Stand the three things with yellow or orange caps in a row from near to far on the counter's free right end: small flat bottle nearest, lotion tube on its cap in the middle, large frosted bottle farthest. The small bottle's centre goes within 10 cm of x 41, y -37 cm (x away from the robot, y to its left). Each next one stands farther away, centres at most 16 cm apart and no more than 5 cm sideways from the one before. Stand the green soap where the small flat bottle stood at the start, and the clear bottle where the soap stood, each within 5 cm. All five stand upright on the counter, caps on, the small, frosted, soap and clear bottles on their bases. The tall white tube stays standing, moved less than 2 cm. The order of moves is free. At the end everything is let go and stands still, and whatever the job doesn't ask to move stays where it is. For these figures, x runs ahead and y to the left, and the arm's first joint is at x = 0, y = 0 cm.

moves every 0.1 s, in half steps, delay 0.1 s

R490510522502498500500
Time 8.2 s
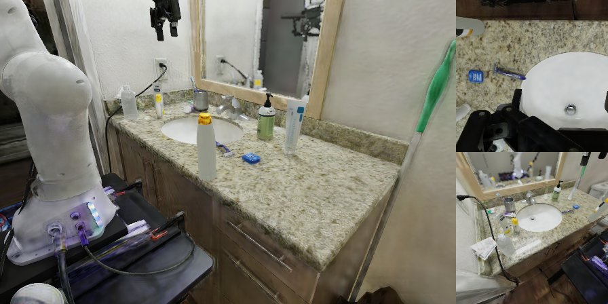C526 R451508465507599485434516573088e401442365

R481520545502494500500
R462540587506486501481
R445554620508480502481
R434566648510472502464
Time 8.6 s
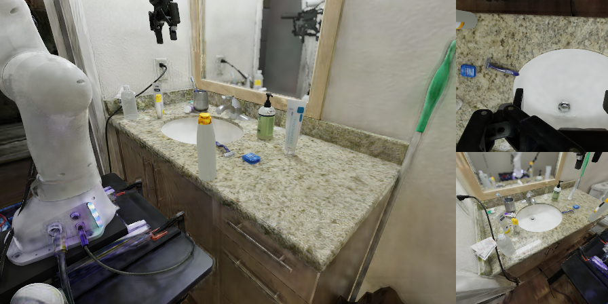C526 R446514476508599489428514568071e403442370

R428568663512468503475
R431566670514462503484
R436564674516458504494
R440564675516454502500
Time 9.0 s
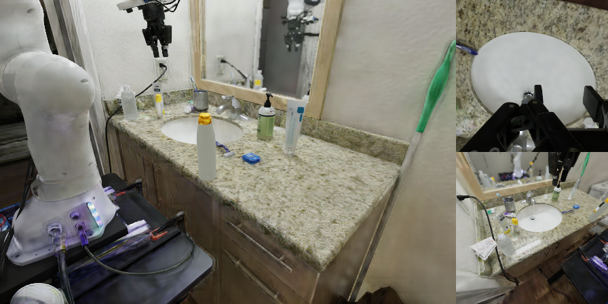C526 R435524496508600498418508556050e409443380

R442564675516450502500
R441564677516450502500
R441566679516450502500
R441564677514454501500
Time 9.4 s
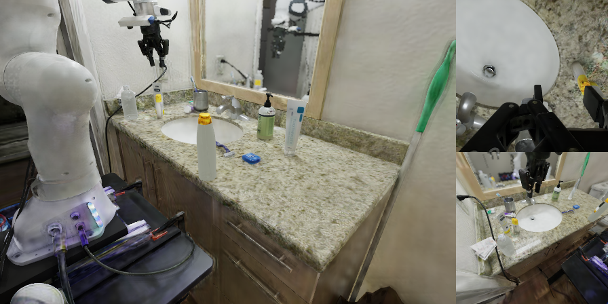C526 R424536523506599510406502533050e417448398

R442564675512458501500
R448556658510466502500
R455548645508472502500
R469534616506480501500
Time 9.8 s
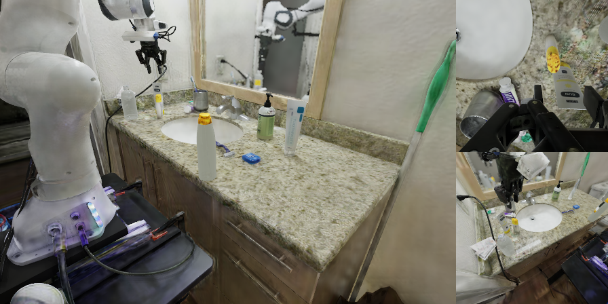C526 R415545543502599515402500517050e422457414

R479522594504486499500
R492508564504490499500
R500496541503494497500
R506490524501496496500
